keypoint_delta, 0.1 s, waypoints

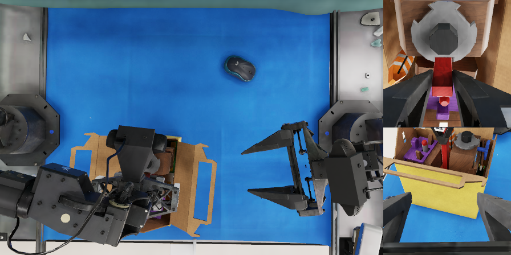R 116 436 -70, -89 42 -17, -18 0 98, 64. L -97 510 -111, -1 100 1, 99 1 -10, 18. Camera 722, 0 100 2, 100 0 0

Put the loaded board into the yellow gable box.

R500501499501499497500499506 L499520503482499501518499498
